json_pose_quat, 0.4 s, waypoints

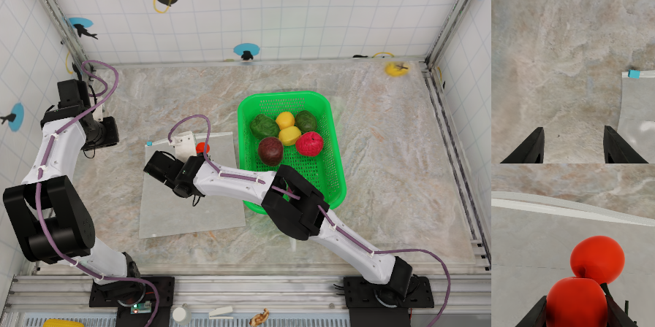R 351 169 52, 76 0 -65, 15 -97 18, 32. L 365 396 143, 44 11 -89, 23 -97 0, 34. Camera -177 -10 947, 50 4 -87, 1 -100 -4
{"right": {"position": [0.351, 0.169, 0.052], "rotation": [0.051, 0.901, 0.108, 0.417], "gripper": 0.032}, "left": {"position": [0.365, 0.396, 0.143], "rotation": [0.028, -0.966, -0.115, -0.230], "gripper": 0.034}}

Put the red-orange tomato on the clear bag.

{"right": {"position": [0.359, 0.165, 0.037], "rotation": [0.054, 0.894, 0.095, 0.434], "gripper": 0.009}, "left": {"position": [0.364, 0.396, 0.143]}}
